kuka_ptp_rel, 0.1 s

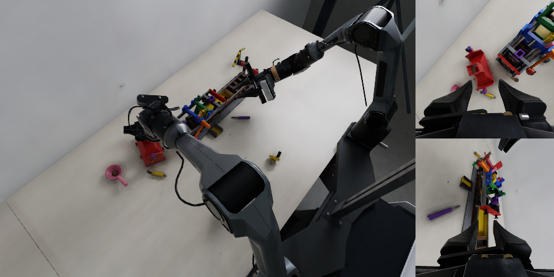R joints 1 119 -52 -69 -48 -29, 431 -147 83, 56 70 -45, 64 -2 77, 31. L joints -8 119 -95 -7 49 41, 494 204 143, 40 -14 -91, -68 -71 -19, 55. Camera 103 413 797, 34 -40 -85, -76 -65 0

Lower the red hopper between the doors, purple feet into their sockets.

R: GRIP(31.3)
L: PTP_REL {A1 0.53, A2 0.34, A3 -0.08, A4 -1.01, A5 -0.52, A6 -1.43}
